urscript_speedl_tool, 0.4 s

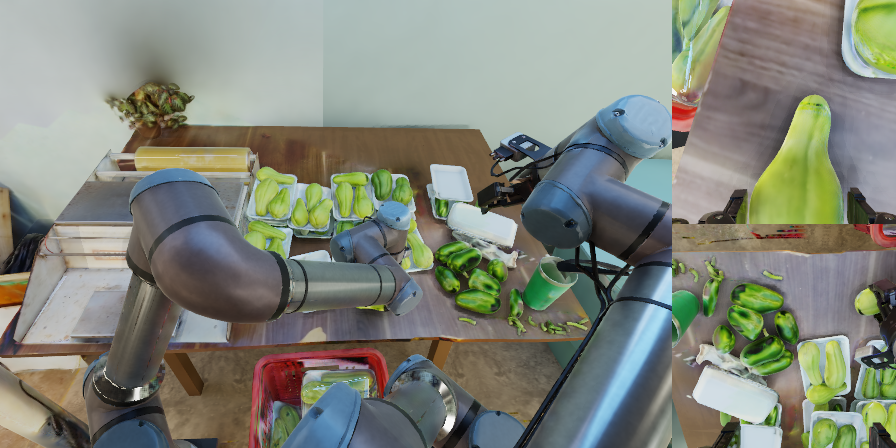R 350 478 512, -2 88 47, -100 -2 -1, 88. L 153 863 545, 2 100 -9, -35 9 93, 71. Camera 898, 2 72 69, 100 -3 0

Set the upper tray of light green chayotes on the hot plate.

speedl(in_tool([0.000, 0.000, 0.000, 0.00, 0.00, 0.00]), a=5) # right
rq_move(0) # right
speedl(in_tool([0.024, 0.030, -0.156, 0.00, 0.00, 0.00]), a=5) # left
rq_move(45) # left
